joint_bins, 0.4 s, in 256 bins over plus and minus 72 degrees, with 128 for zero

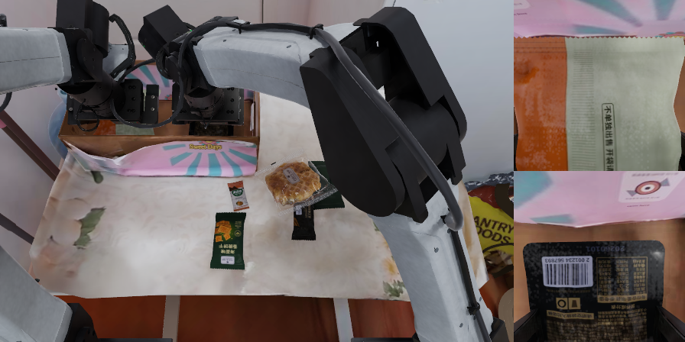R joints 43 129 102 -42 16 40, 409 88 55, 43 3 -90, 1 -100 -3, 71. L joints 1 102 63 -27 -1 1, 402 241 63, 41 3 -91, 2 -100 -2, 98. Camera -25 5 570, 52 0 -86, 0 -100 0

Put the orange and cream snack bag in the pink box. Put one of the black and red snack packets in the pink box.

128 128 127 129 129 128 224 128 128 128 128 128 128 255
